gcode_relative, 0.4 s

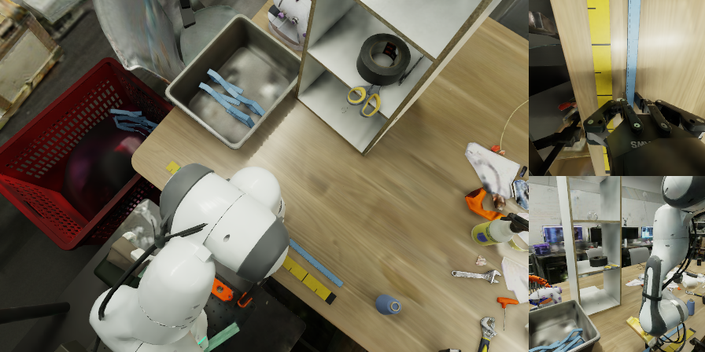R 373 3 13, 0 0 -100, 100 -1 0, 19. Camera 224 -94 1320, 19 15 -97, 64 -77 1

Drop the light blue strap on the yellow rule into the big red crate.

G91 G1 X-0.3 Y4.1 Z89.4 A-0.3 B0.1 C3.3 S0.4
